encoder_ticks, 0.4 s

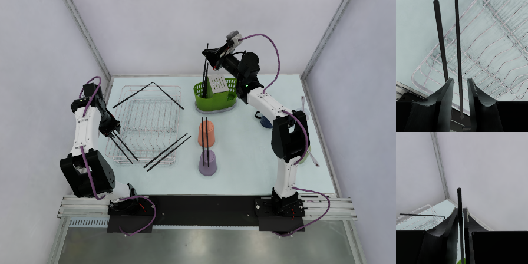R joints 22 115 95 39 -28 14, 525 -4 373, 61 74 29, 79 -61 -8, 4. L joints 17 83 74 -64 -5 -25, 272 387 166, 26 17 -95, 67 -74 6, 18. Camera -188 7 960, 50 3 -86, 1 -100 -2
2294,3354,3124,2490,1733,2206,4,2240,2992,2896,1324,1991,1758,18

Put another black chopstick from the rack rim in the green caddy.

2294,3354,3124,2490,1733,2206,0,2251,3002,2896,1327,2002,1759,18
